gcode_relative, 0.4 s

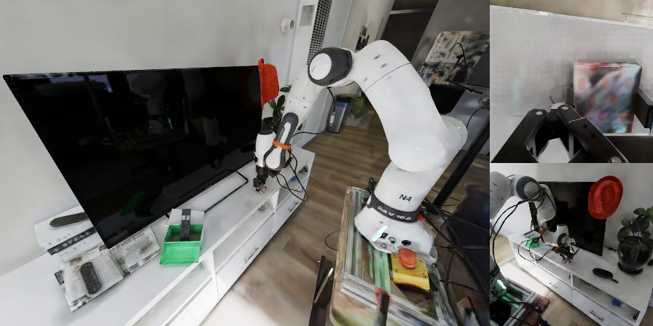R 511 -156 9, 0 0 -100, 7 100 0, 60. Camera 199 598 678, 41 -74 -53, -86 -50 3

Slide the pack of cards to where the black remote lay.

G91 G1 X0.7 Y0.2 Z-0.5 A0.1 B-0.1 C0.1 S26.2
